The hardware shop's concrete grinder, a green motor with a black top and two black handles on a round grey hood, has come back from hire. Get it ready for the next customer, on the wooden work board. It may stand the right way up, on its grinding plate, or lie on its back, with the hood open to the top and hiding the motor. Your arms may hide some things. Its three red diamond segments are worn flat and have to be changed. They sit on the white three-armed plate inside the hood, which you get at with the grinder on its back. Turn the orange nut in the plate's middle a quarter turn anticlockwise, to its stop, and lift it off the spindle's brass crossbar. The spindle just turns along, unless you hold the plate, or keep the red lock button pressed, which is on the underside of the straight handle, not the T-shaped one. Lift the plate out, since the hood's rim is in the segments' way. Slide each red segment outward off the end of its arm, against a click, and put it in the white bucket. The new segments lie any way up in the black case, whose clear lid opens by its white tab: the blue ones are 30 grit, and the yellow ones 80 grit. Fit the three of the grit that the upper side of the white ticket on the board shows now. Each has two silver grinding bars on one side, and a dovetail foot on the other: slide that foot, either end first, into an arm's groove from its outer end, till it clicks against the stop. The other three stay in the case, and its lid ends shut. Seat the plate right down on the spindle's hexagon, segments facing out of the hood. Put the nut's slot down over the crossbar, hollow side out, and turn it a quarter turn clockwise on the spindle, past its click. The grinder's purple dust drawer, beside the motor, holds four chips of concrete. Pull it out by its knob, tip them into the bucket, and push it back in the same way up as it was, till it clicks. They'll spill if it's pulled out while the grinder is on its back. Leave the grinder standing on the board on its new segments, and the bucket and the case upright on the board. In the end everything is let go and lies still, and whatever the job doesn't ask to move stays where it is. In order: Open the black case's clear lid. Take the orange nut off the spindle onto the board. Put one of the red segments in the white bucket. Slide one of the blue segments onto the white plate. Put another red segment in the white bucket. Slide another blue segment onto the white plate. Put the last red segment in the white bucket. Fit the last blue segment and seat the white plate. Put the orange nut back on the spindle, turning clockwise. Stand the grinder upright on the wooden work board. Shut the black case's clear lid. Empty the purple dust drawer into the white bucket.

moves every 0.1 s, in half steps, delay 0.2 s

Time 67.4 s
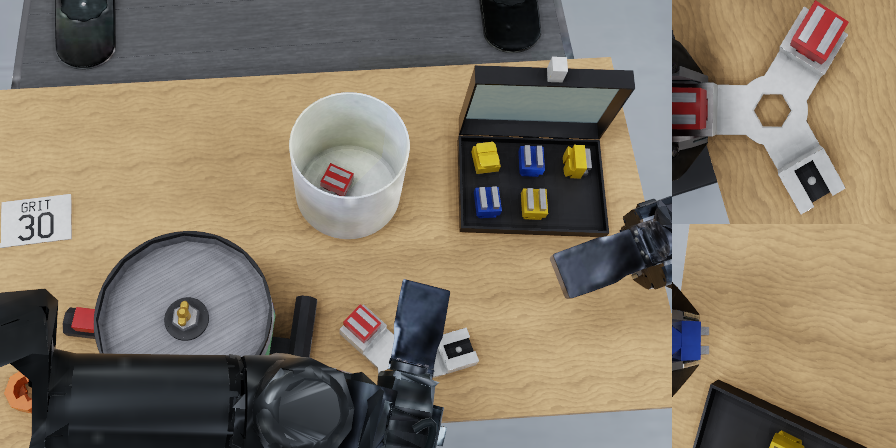C567 R585713329506598517469486594028e616616254 L515722285504599516597500477040e434637269

R511504491492514531490
R511504491492514531490
R511506489492514533490
R511506489492514533490
R511506489490516533490
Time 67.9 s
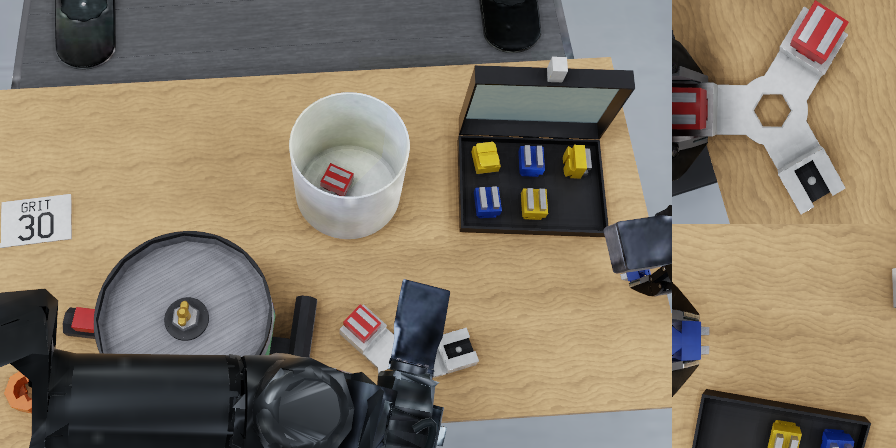C567 R584713326476597510484486598028e618614251 L515722285504599516597500477040e434637269

R509506491490516533490
R507508488492514533490e484532495
R507508488492514533490e480538497
R505508486490516533490
R509508489490516533490
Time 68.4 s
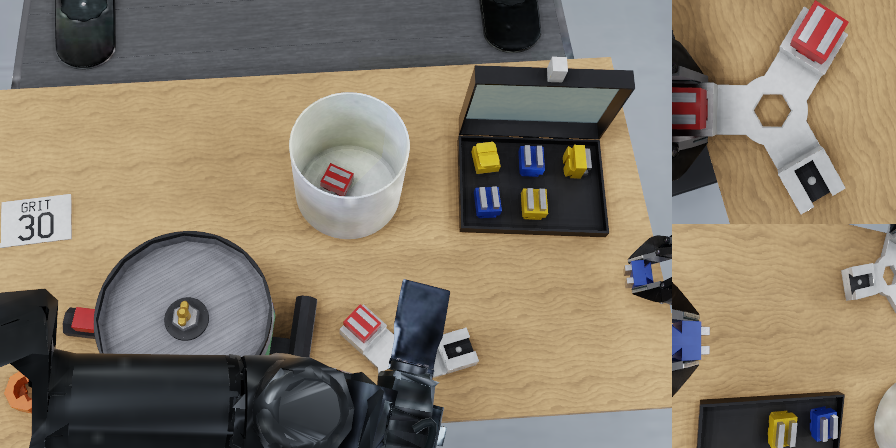C567 R585713324448585507499492600028e616618251 L515722285504599516597500477040e434637269

R507516492492512525490
R506526494495508516490
R502520500497506512490
R504512504499506508490
R504510504
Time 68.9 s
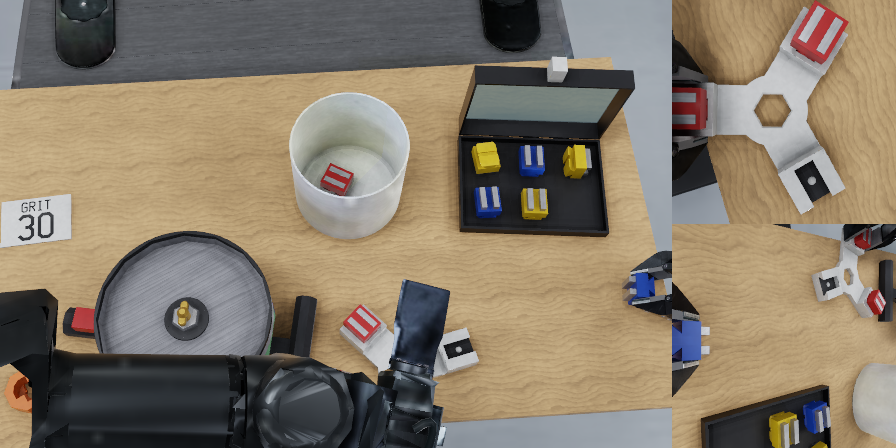C567 R585717321430571506509500600028e608628253 L515722285504599516597500477040e434637269

R502512502
R500514502
R502514502
R502508502
R502502502
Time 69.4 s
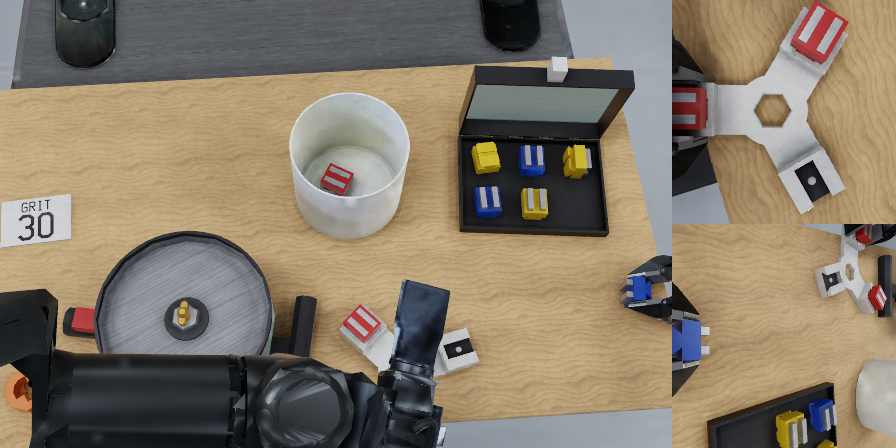C567 R585720321428569507510500599028e602632257 L515722285504599516597500477040e434637269

hold
hold
hold
hold
R500502500500500500517
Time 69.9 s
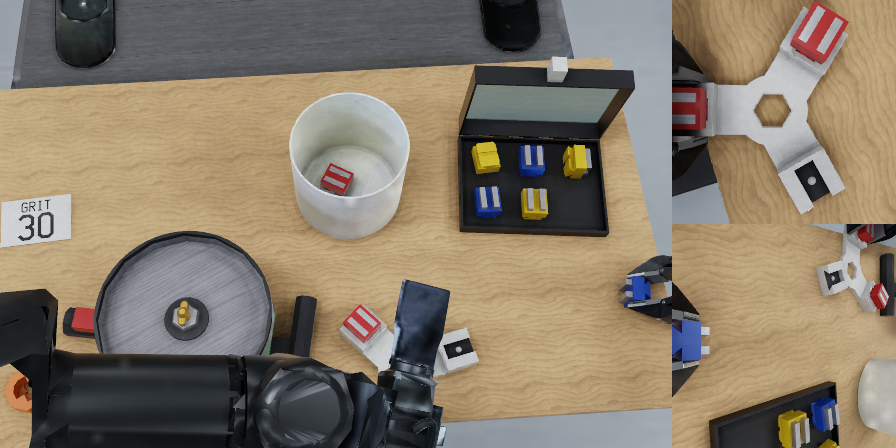C567 R585721321429569508511500599028e600633259 L515722285504599516597500477040e434637269

R500500500500500500517
R500500500500500500515
R500500500500500500505
hold
hold
hold
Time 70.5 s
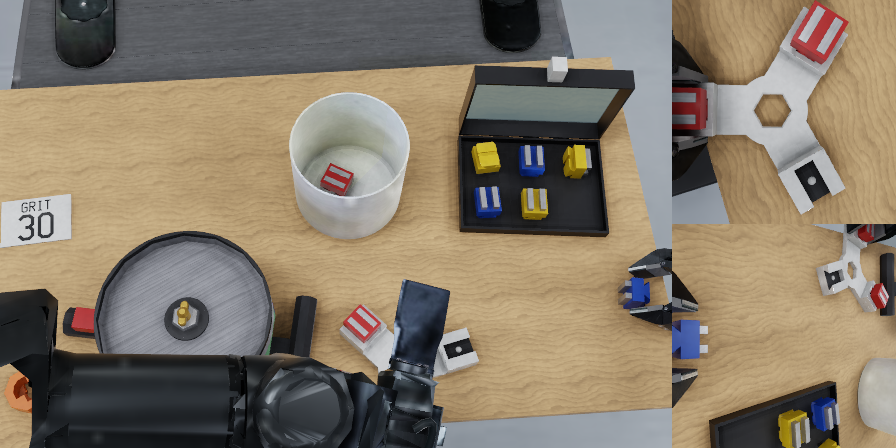C567 R585721321429569508511500599044e601632258 L515722285504599516597500477040e434637269

R500502500499500484500
R498502500496500468500
R491496491495494460500
R481494489495494462500
R482496493495496466500
R486496495497496466500
R486494501497496464500
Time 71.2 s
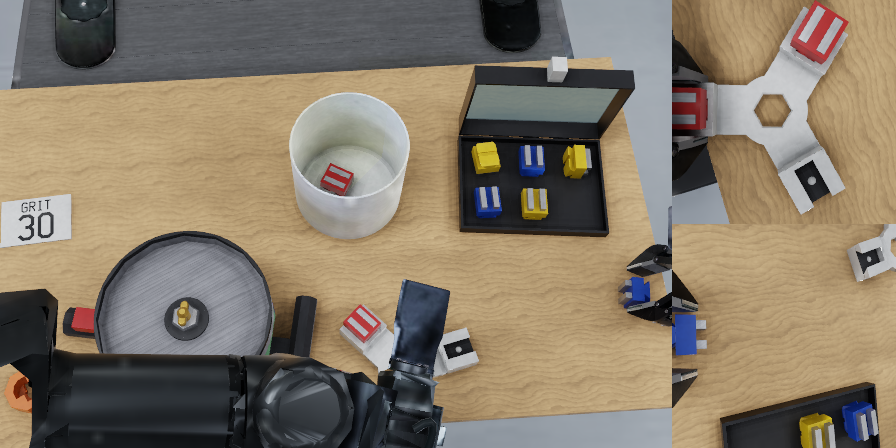C567 R586722322453588506513500599044e614622251 L515722285504599516597500477040e434637269

R484494501497496464500
R484494503497498464500
R482496503497498466500
R480496503497496466500
R484498503497496466500
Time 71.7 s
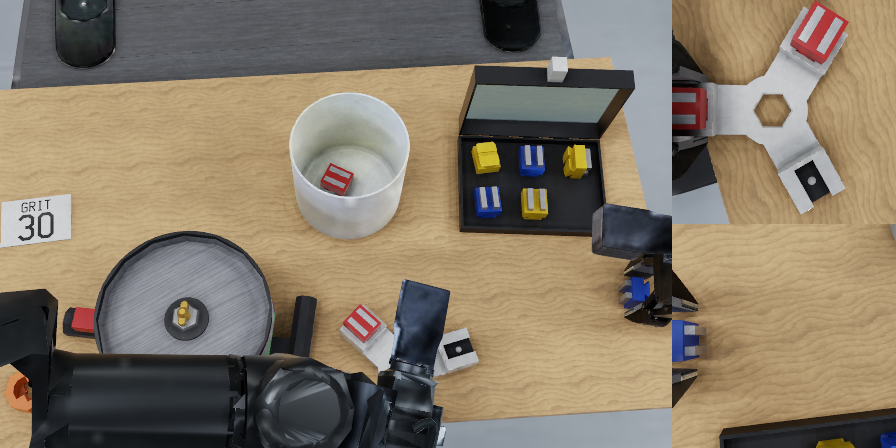C567 R586722321486599501512500599044e614620253 L515722285504599516597500477040e434637269

R482498503497498466500
R484500503497498464500
R484500503497498464500
R488502501495498464500
R492502501495498462500
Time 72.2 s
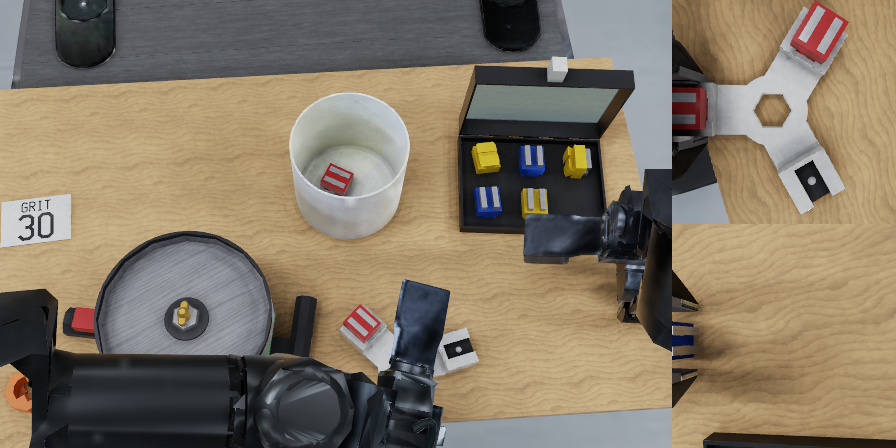C567 R584721321520598498511500599044e605625261 L515722285504599516597500477040e434637269

R494500504497498462500
R494500504497498462500e429524537
R498500504497500462500e423524532
R498502502498500478500
R500500506499498492500
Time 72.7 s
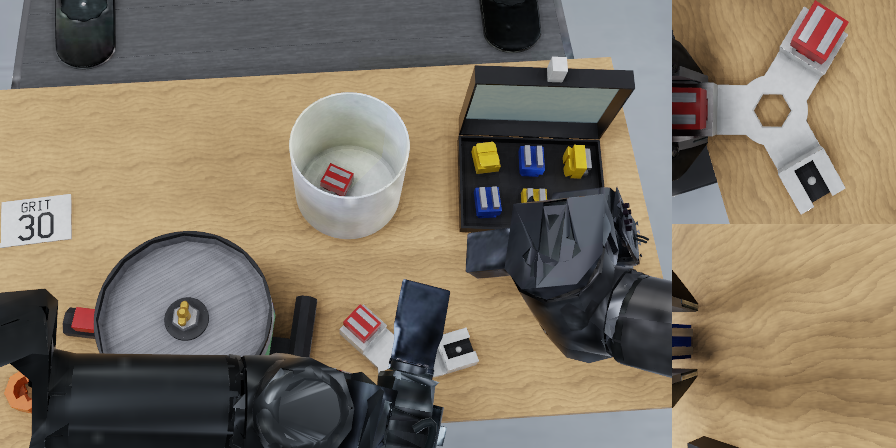C567 R582721321551586494511500599044e590630271 L515722285504599516597500477040e434637269

R506496504
hold
hold
hold
R504498502
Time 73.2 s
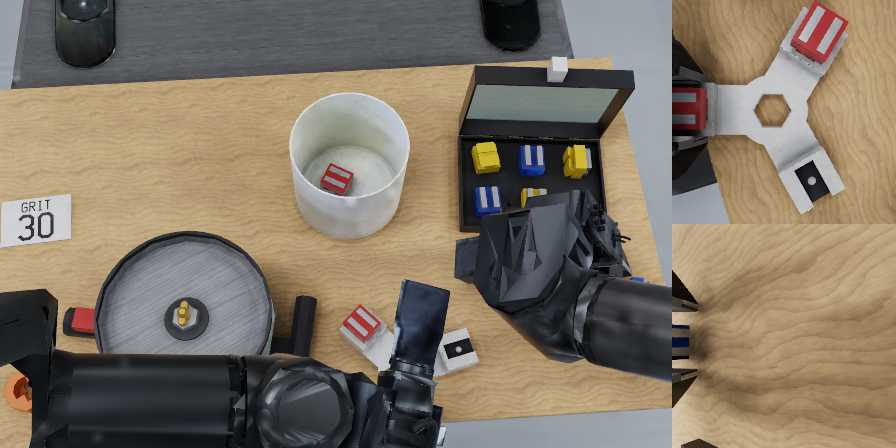C567 R582722321557582493511501599044e585632274 L515722285504599516597500477040e434637269

R508498505502496500500
R506498502
hold
R498502500500500500460
R500502500500500500460
R500502500500500500469
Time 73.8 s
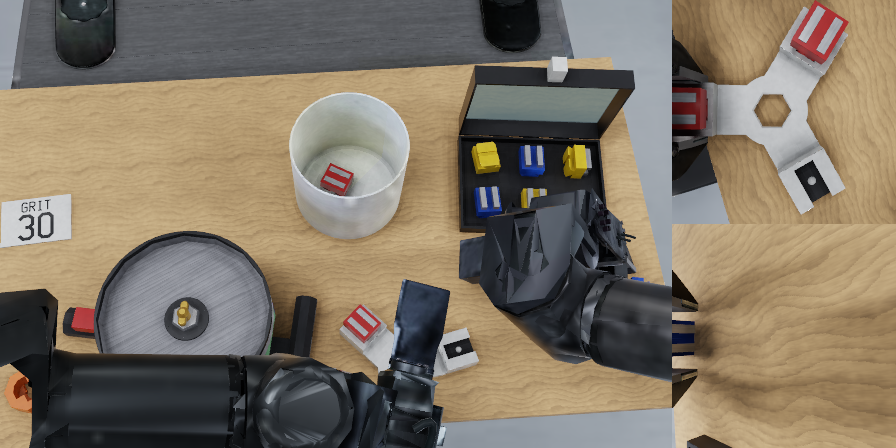C567 R583721322557582495509500600038e586631273 L515722285504599516597500477040e434637269

R500502498498500500474
R500500498498500500474
R500500498500500500474
R500480500
R500458500
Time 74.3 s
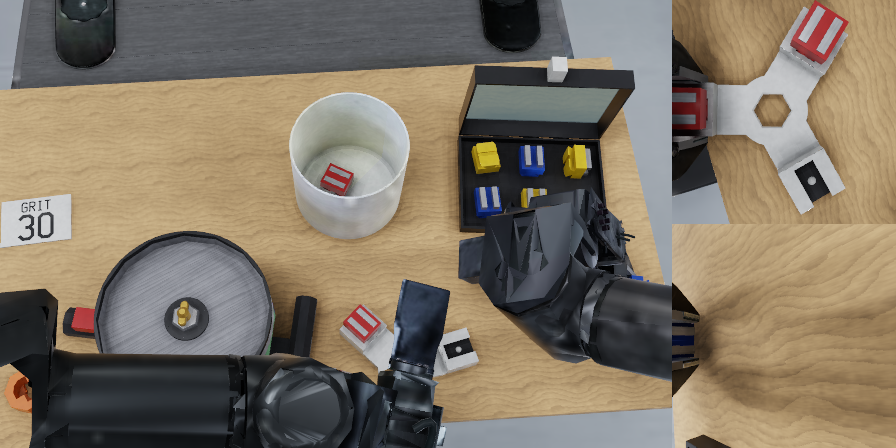C567 R583721322557582495509500600028e586631273 L515722285504599516597500477040e434637269

R492454501499498512490
R482462497498496524490
R474476494498494532490
R469490492497492536490
R467498486497494538490
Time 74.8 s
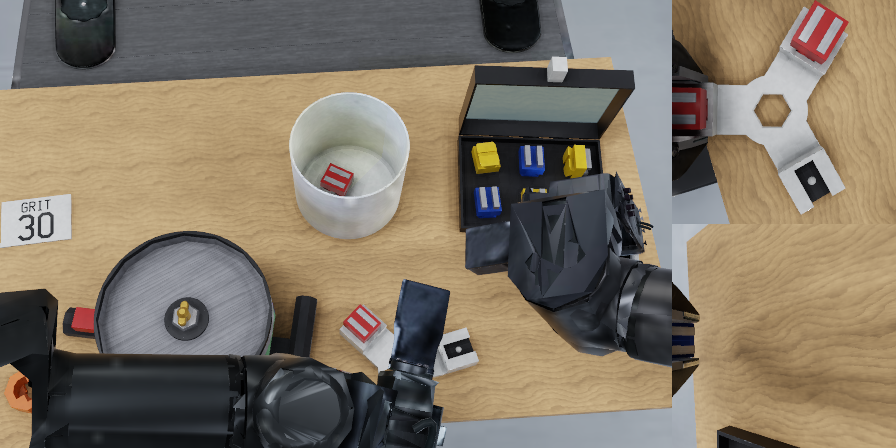C567 R581713321548588495507502600028e594626272 L515722285504599516597500477040e434637269

R469498486497494538490
R469496488495494538490
R471496488495494538490
R471496490497494538490
R473496488497494538490
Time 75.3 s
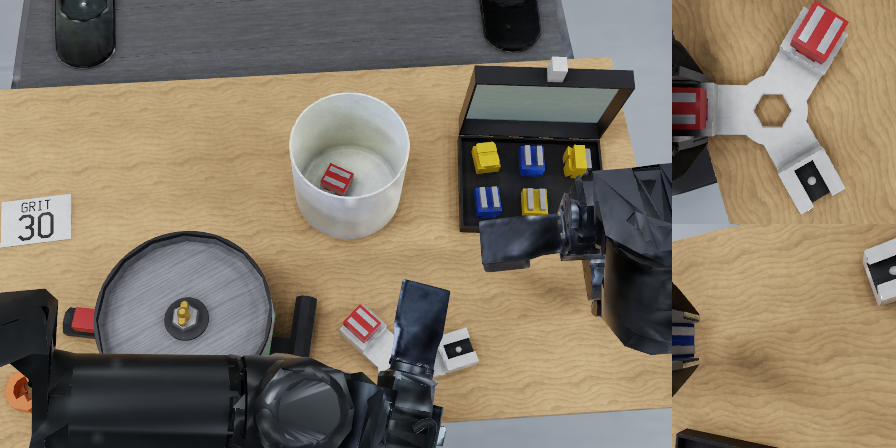C567 R572712318517598493498507600028e606622264 L515722285504599516597500477040e434637269

R473496488497494538490
R475496488495494536490
R477498490495494536490
R479498490495496536490
R479500490496496534490
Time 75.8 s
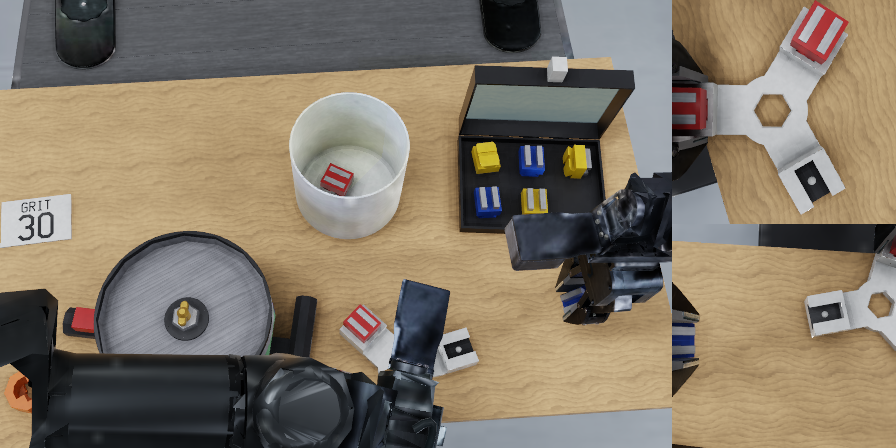C567 R563711315482598490488508599028e613619257 L515722285504599516597500477040e434637269

R479500490497496534490
R479500488495496536490
R481500489495496536490e491522487
R479502490495496536490e485530491
R473502488495496536490
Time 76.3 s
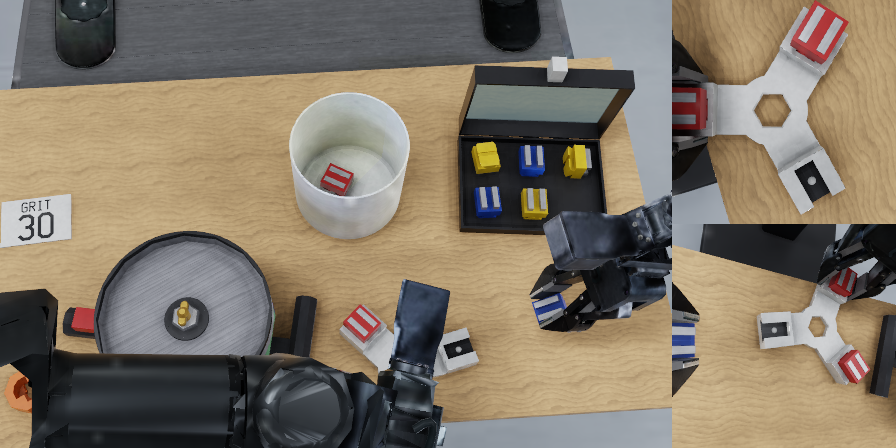C567 R556709313452586485480506598028e614619254 L515722285504599516597500477040e434637269

R475502488495496536490
R475500488495494536490
R477508490494496532490
R475514492496498530490
R484512495497500516490
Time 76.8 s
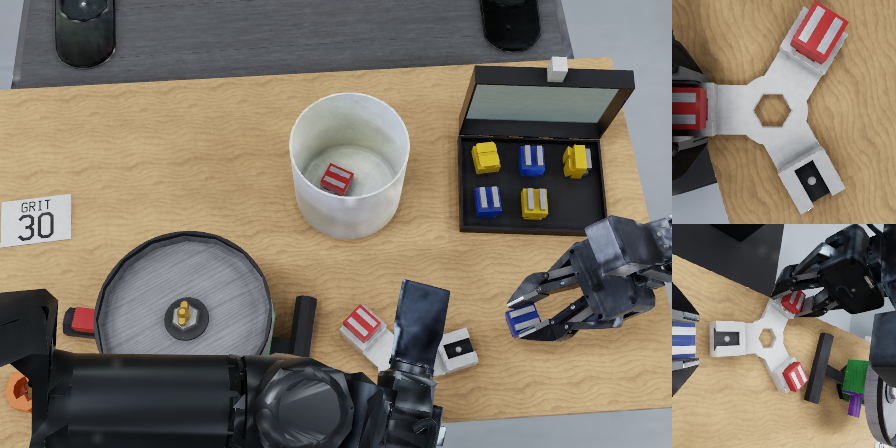C567 R548708310428565478472501596028e608627253 L515722285504599516597500477040e434637269

R492518497
R492518499
R488518497
R490514499
R492512499
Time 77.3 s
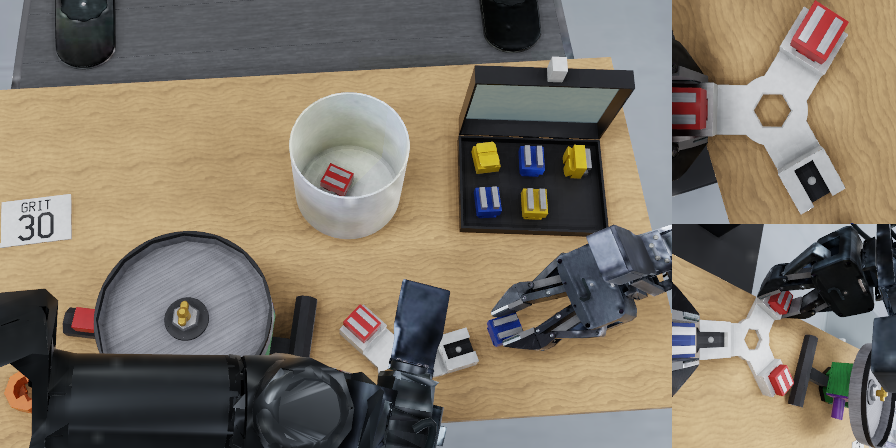C567 R544712308422558476471500596028e602633255 L515722285504599516597500477040e434637269

R490508499
R488504497
R488502497
R490500495
R496502496
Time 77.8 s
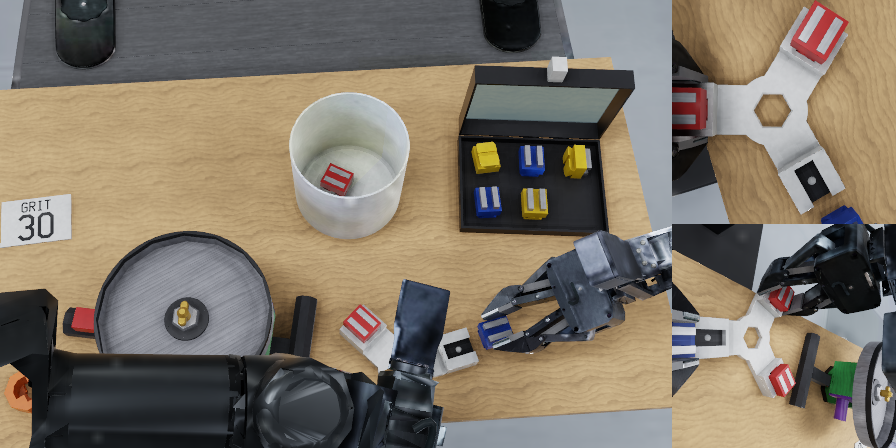C567 R542714308422558477471500596028e600634255 L515722285504599516597500477040e434637269

hold
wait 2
R502504496500500498490
R502506496500498496490
R498506496
R492502497
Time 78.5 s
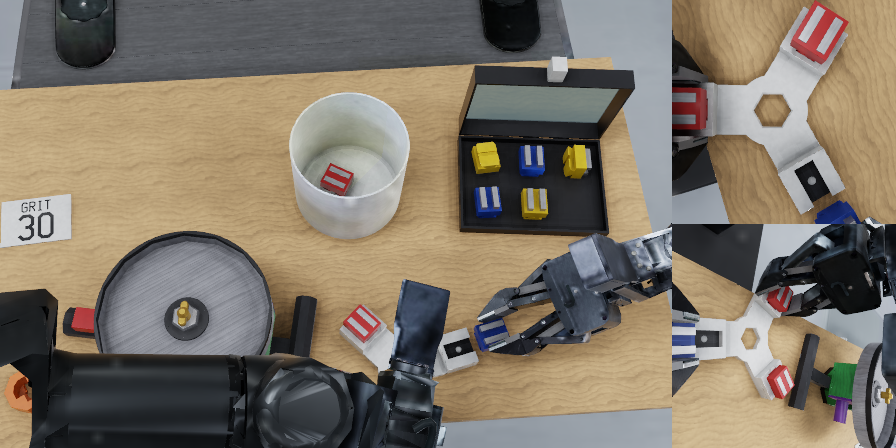C567 R542714307422559476471500596028e600634255 L515722285504599516597500477040e434637269

R488500499
R488500499
R490502497
R490502497
R490502497
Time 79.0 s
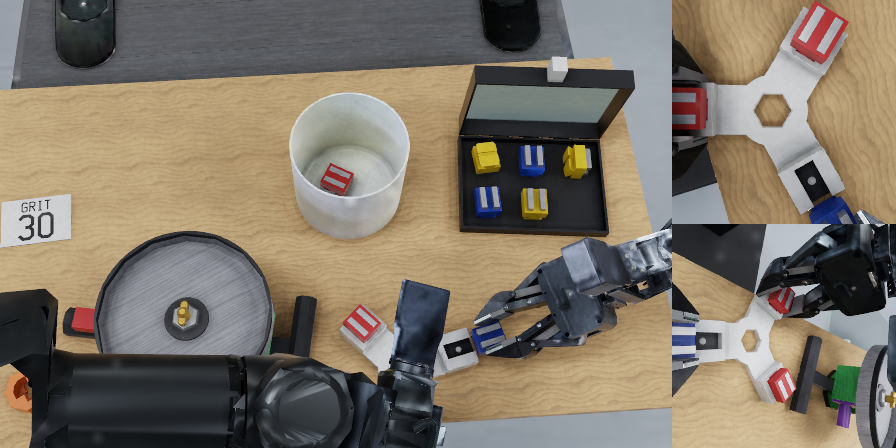C567 R541715307423559476470500596028e600634255 L515722285504599516597500477040e434637269

R490502497
R488502495
R486500495
R490500495
R496502496
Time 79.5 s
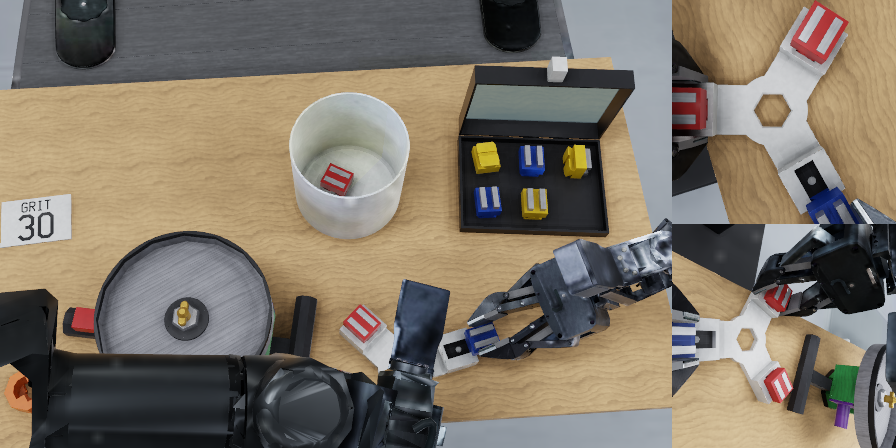C567 R539715307423559476471500596028e600635255 L515722285504599516597500477040e434637269

hold
hold
R492500497
R486500495500498502490
R482500493500500502490
R480502495498504502490
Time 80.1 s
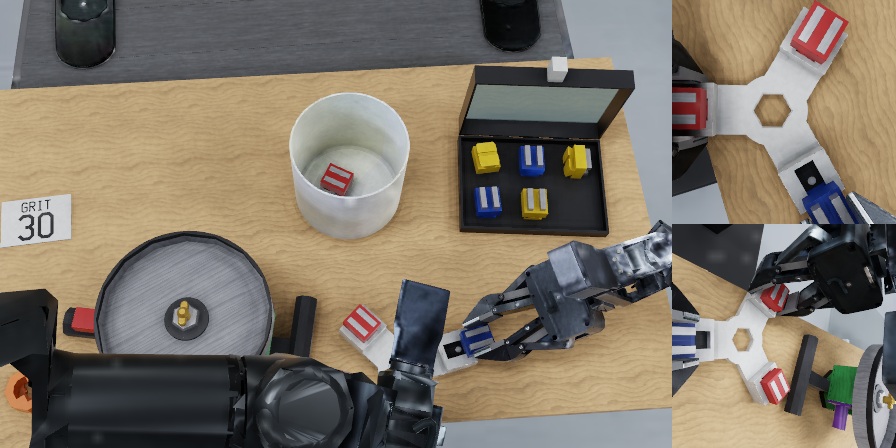C567 R537715306423559476470500595028e600635255 L515722285504599516597500477040e434637269

R482500493498500502490
R480500493500496502490
R482500493
R486500495
R486500497500504500490
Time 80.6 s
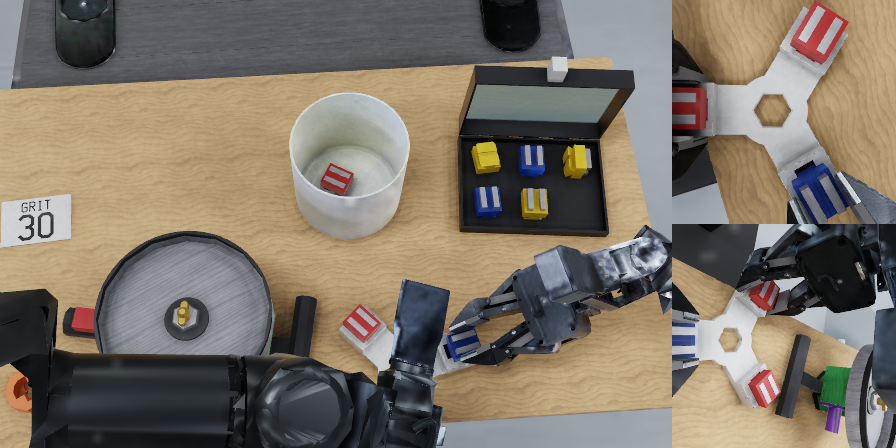C567 R533715305422558476470500595028e600636254 L515722285504599516597500477040e434637269

R486500497
R492500495
R494500496500498500490
R494500496
R494500496
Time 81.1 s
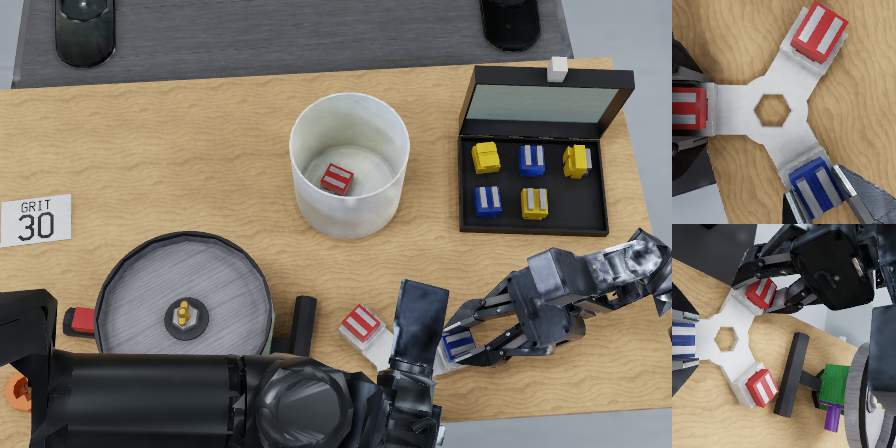C567 R532715305422558477472500596028e600635254 L515722285504599517597500477040e434637269

R494500496
R494500496
R494500496
R494500496
R494500496
R494500496
R494500496
R494500496
R494500496
R494500496
R494500496
R494500496500498500518 L502498498
R494500496498498500518 L502496498
R494500498498498502515 L502496498
R498498502 L502496498
R519476509 L498496500500512498490
R539454515502500502500 L492498501500522498490
R551444520 L492498501500526498490
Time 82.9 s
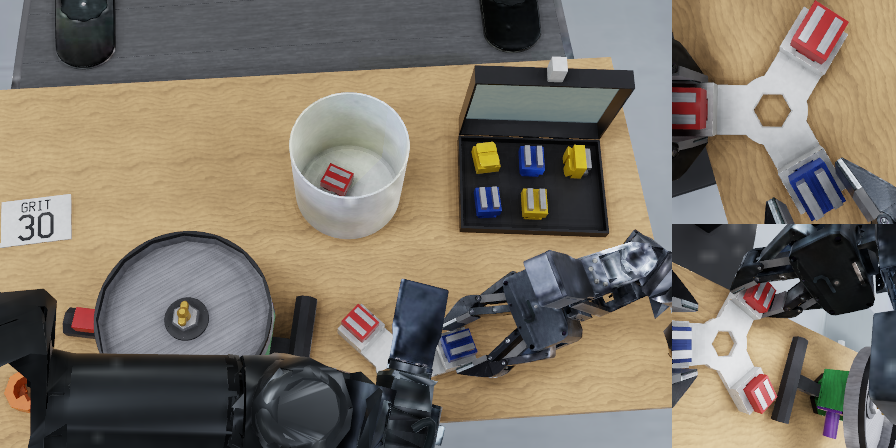C567 R532715304422558475470501595044e600635254 L514722285504599517597500476040e433636270

R529464512 L488498505500532500490
R508486507 L483498507500536500490
R496496502 L483496511502538500490
R498496502 L483498513502538500490
R498496502 L485498515500538500490e499478516
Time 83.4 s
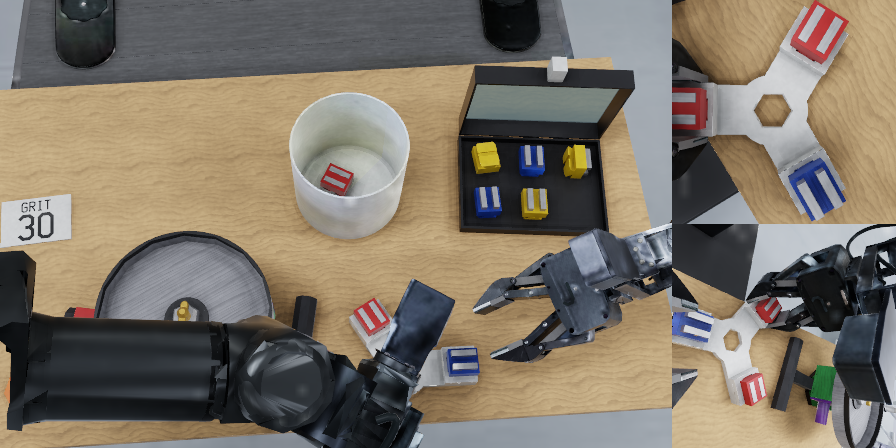C567 R539708306422558476470500595044e605631253 L510722286509599514587500451040e431631274

R498496502 L485498517500538500490e501480514
R498496502 L487496517500536500490
R498496502 L487498519502538500490
L491498517502540500490
L491498519502538500490
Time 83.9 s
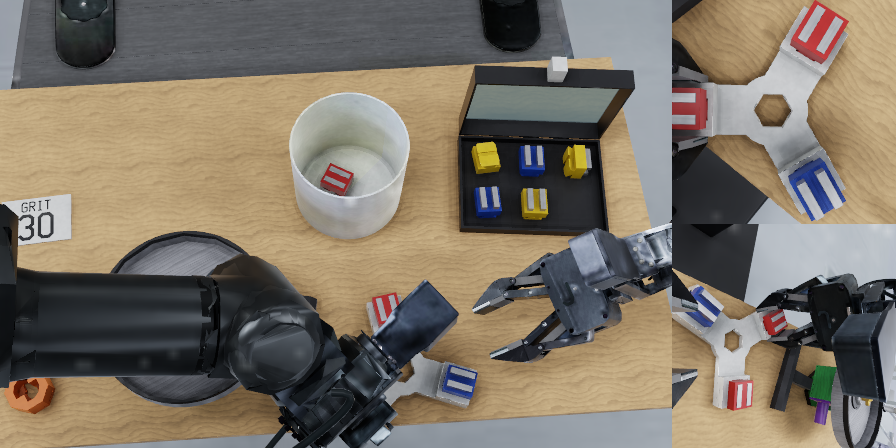C567 R539708306422557476470500595044e605631253 L506722289513599510566499424040e431624279

L488498521502538500490
L491498519500538500490e509480513
L493498520500538502490e509484511
L497498518500538500490
L496498522502538500490
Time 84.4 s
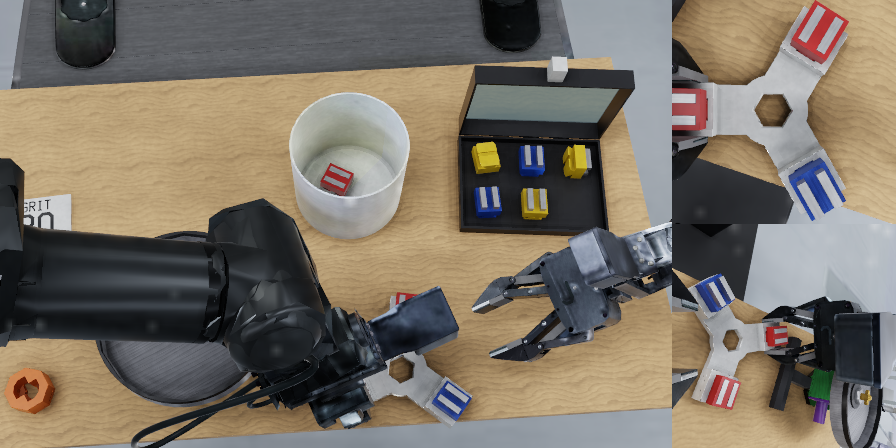C567 R539707306422557476470500595044e605631253 L503722294516598505536499407040e433617284

L497498520502538500490
L501498518502540500490
L501498518500540502490e510486507
L503498518500540502490e510492505
L507498515498536500490
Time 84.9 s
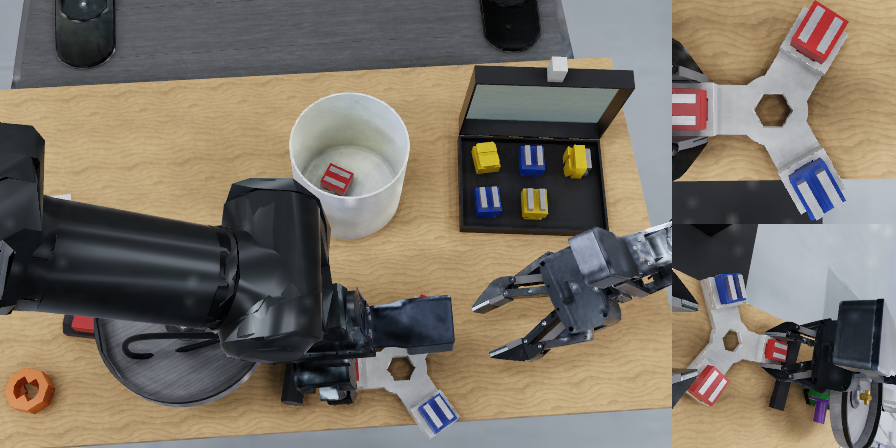C567 R539707306422557476470500595044e605631253 L502722300517598500502500400040e436611287

L509498515500538500490
L509498517500540500490
L509498517500540500490e508500501
L509500517500538500490e504508496
L512500503498520498490
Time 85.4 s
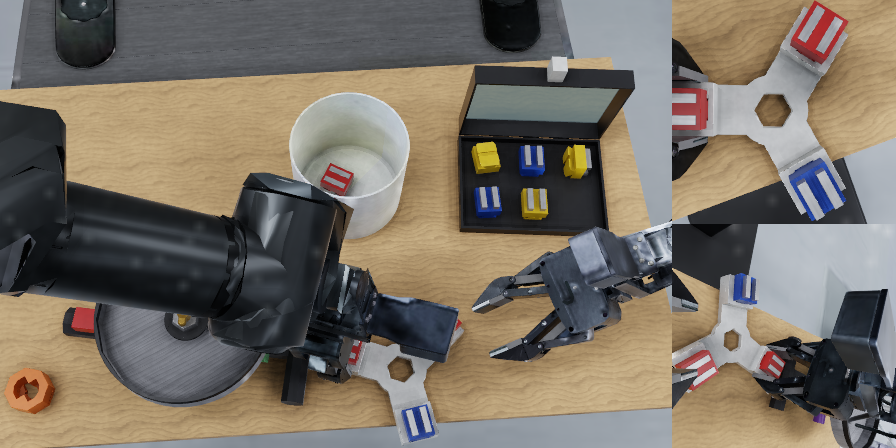C567 R539707306422557476470500595044e605631253 L502722306516599495468500405040e439607289

L512500501498518500490
L514500505498526500490
L512502507500526500490e502518494
L510502507500524500490e499524492
L514502501498522500490
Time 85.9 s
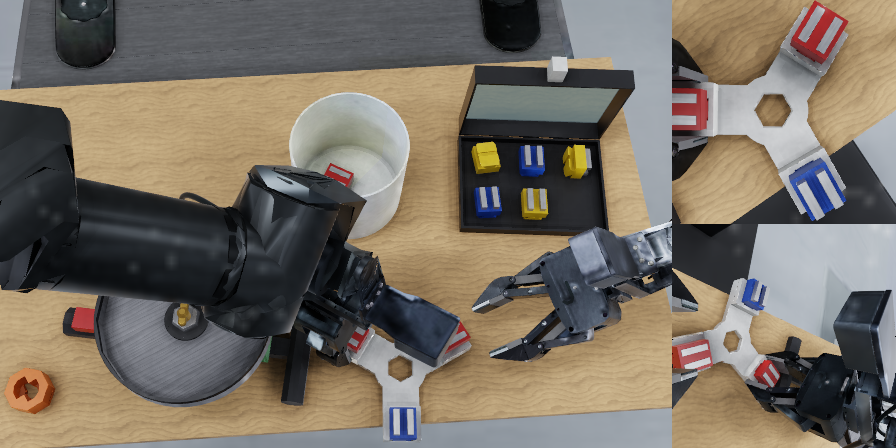C567 R539707306422557476470500595044e605631253 L504722309515599491447500415040e441608288

L516502505500524500490
L512502499500516500490
L506502496e495518492
L502502494e493518491
L502502494
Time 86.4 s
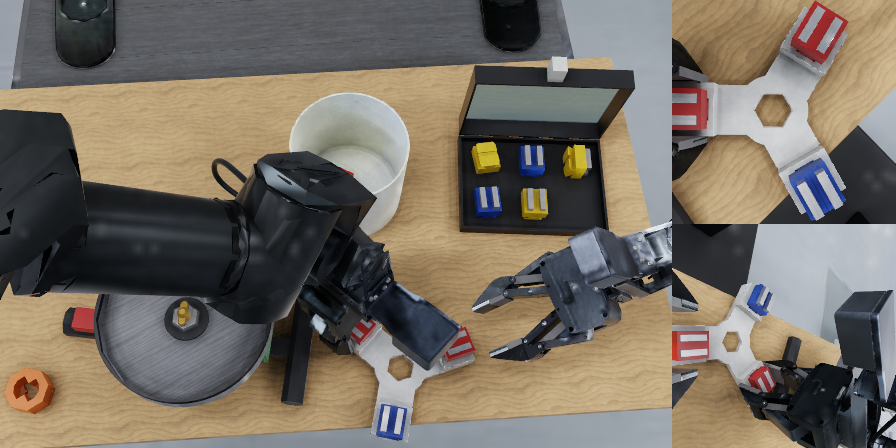C567 R539707306422557476470500595044e605631253 L506722311513599489433501425040e442611287

L502502494
L502502494
L502502494
L502502494
L502502494
L502502494
L502502494
L502502494
L503502492
L502502494
R476518498500496500500 L502502494
R452538496 L502502494
R458530493 L502502494
R482522495 L502502494
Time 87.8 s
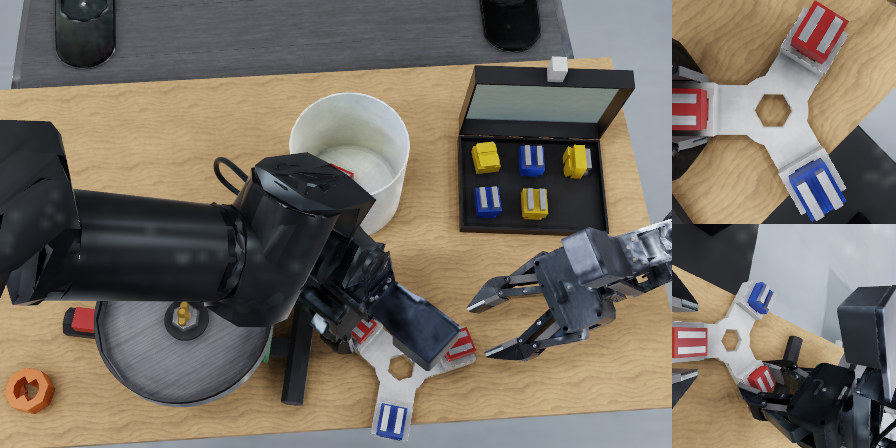C567 R536709306422557475469500595044e604632254 L506722311513599489433501425040e441612287

R492524497 L503502492
R490520495 L503502492
R494512496 L502502494
R500506498 L502502494
R500504498 L502502494
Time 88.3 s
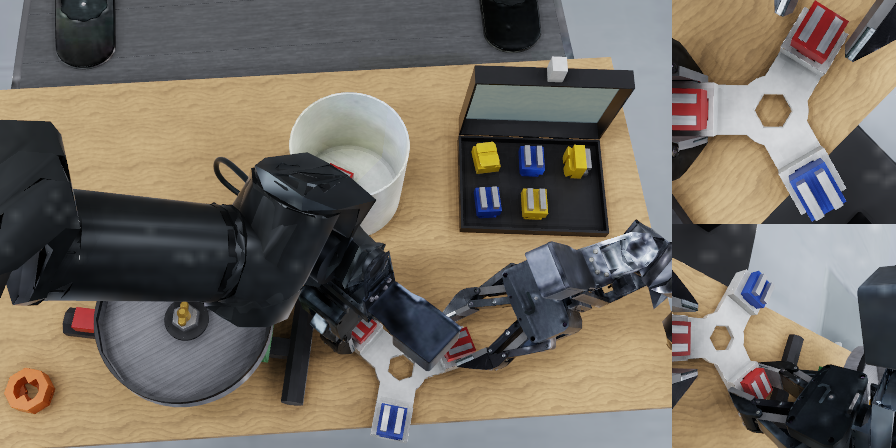C567 R531714305422557474469500595044e599636255 L506722311513599489433501425040e441612287

R500504498500498500460 L502502494
R500504498500498500460 L503502492
R500504498500500500469 L503502492
R500504500500500500474 L503502492
R500504500500500500474 L503502492
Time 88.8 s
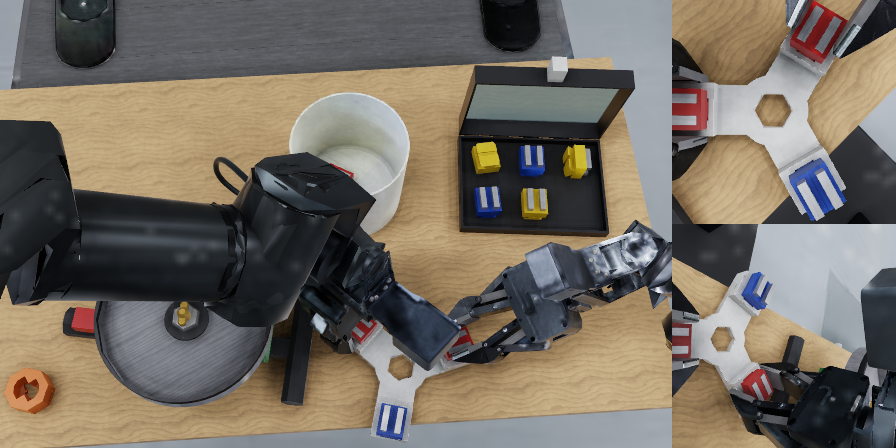C567 R531715305422557474468500595028e598636255 L506722311513599489433501425040e441612287

R500504500500500500474 L503502492
R502504500 L503502492
R504506500 L503502492
R506506502498498498490 L503502492
R508506503498496498490 L503502492
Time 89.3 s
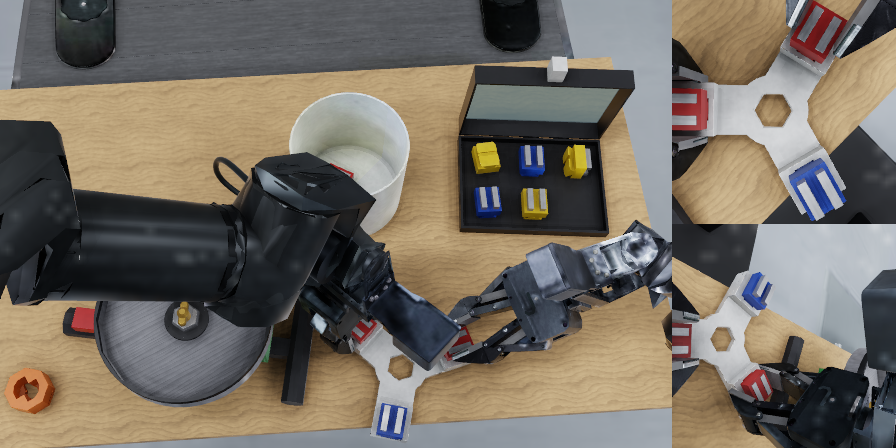C567 R531715305422557474467499595028e598636255 L506722311513599489433501425040e441612287

R512506503500504498490 L503502492
R514506505500512498490 L503502492
R520506505500504498490 L503502492
R524506506500494498490 L503502492
R525506510500500496490 L500502494
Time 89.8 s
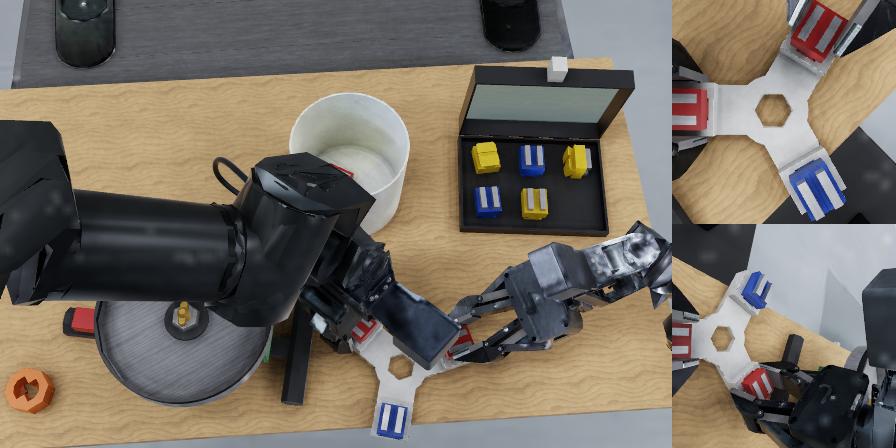C567 R532715305421556474468499595028e598636255 L506722311513599490434501425040e441612287

R518506507500506498490 L500502494
R523504508 L500502494
R529504508 L500502494
R522504506498500498490 L500502494
R518504505 L500502494
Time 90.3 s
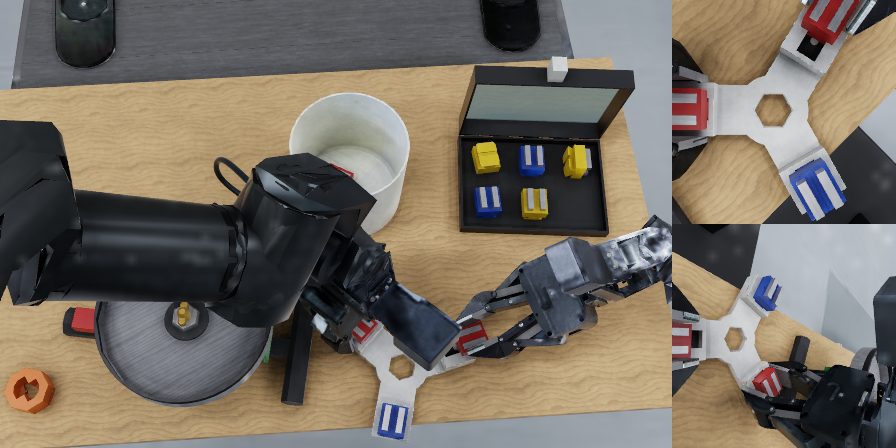C567 R536715307422557474468499595028e597636256 L506722311513599490434501425040e441612287

R514504505 L500502494
R514502505 L500502494
R514502505 L500502494
R514500505 L500502494
R510502505 L500502494
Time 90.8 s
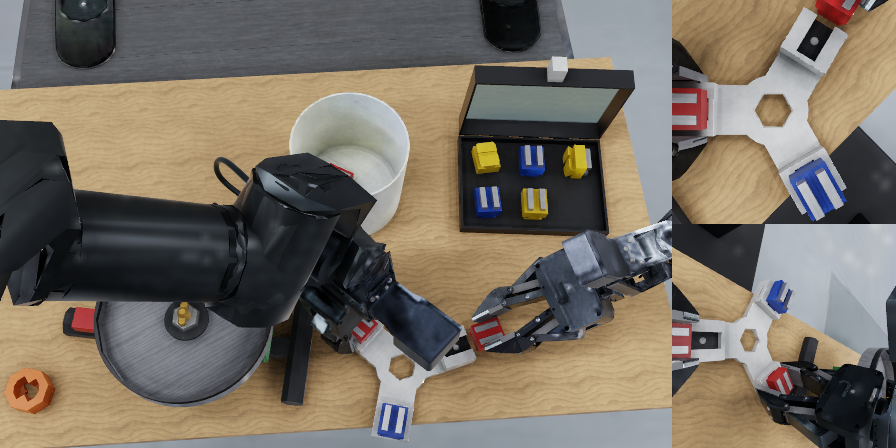C567 R540715308422557473468500595028e597636258 L506722311513599490433501425040e441612287

R504502502 L500502494
L500502494
L500502494
L500502494
L500502494
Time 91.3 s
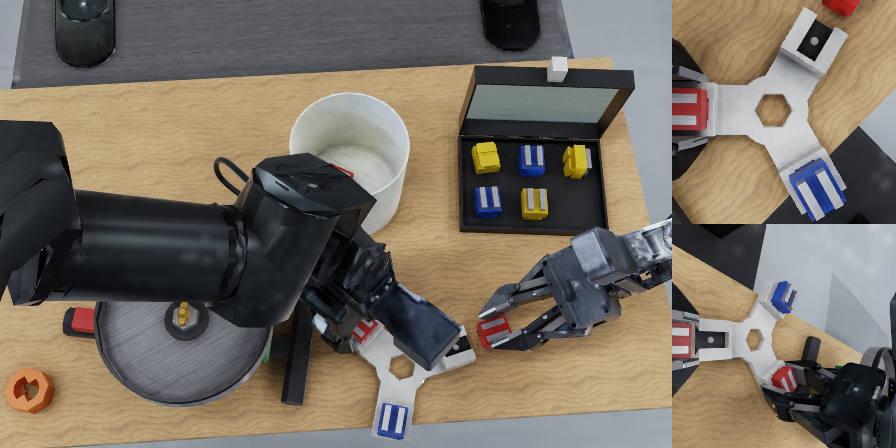C567 R542715309422557473468500595028e597635258 L506722311513599490433501425040e441613287

L500502494
L500502494
L500502494
L500502494
L500502494
L500502494
L500502494
L500502494
R504482500 L500502494498502502519
R508462503 L500502494498502502519
R506442506502502496490 L500502494498500500517
R501432508502504494490 L504496500500500498505e487518491
R498434506500502496490 L504496500e485522489
R487428515501508488490 L508474497
R474414526501514480490 L508452499
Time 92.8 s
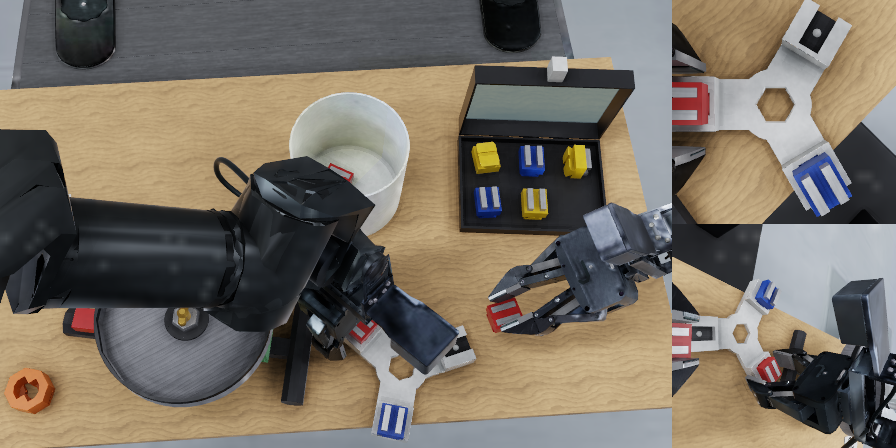C567 R543704311423559476471501596028e606628255 L505723311512599489433500426057e439614286

R463404535506514478490 L506430502498496496500
R459414539506514476490 L504422498499490492500
R461440535503510482490 L505442492499482484500e438498491
R465458534505506488490 L505466486498476478500e433522479
R470476530503508488490 L504482478494470475500
